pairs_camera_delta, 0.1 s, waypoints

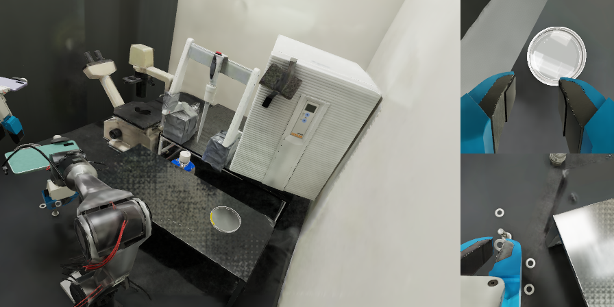R -528 151 801, -56 38 73, 72 -22 66, 16. L -798 -57 945, -27 59 77, 96 24 15, 44. Camera 782, 27 -79 -54

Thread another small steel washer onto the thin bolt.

R: position x=-8 y=-2 z=+3 rotation rx=-0.6 ry=+0.4 rz=+0.2 grip=-15 | L: position x=+0 y=+0 z=+0 rotation rx=+0.2 ry=-0.3 rz=-0.1 grip=-1
